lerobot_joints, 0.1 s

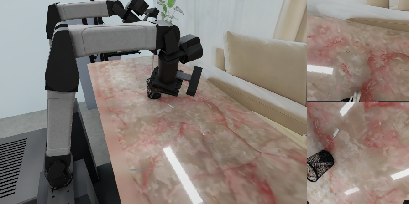R joints 0 107 106 -75 -28 46, 366 -114 213, 21 46 -86, -62 -62 -48, 31. L joints -9 103 106 -44 -4 -15, 471 144 255, 75 -6 -66, 6 -99 16, 5. Camera 142 -631 530, 32 76 -56, 92 -39 0
{"right_j1.pos": 0.4, "right_j2.pos": 107.4, "right_j3.pos": 106.2, "right_j4.pos": -74.7, "right_j5.pos": -27.5, "right_j6.pos": 46.3, "right_grip.pos": 43, "left_j1.pos": -9.5, "left_j2.pos": 103.4, "left_j3.pos": 106.3, "left_j4.pos": -44.2, "left_j5.pos": -3.7, "left_j6.pos": -15.3, "left_grip.pos": 7}

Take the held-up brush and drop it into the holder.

{"right_j1.pos": 0.8, "right_j2.pos": 101.6, "right_j3.pos": 104.6, "right_j4.pos": -72.0, "right_j5.pos": -18.4, "right_j6.pos": 38.0, "right_grip.pos": 42, "left_j1.pos": -8.3, "left_j2.pos": 110.6, "left_j3.pos": 116.5, "left_j4.pos": -49.6, "left_j5.pos": -3.0, "left_j6.pos": -9.1, "left_grip.pos": 0}
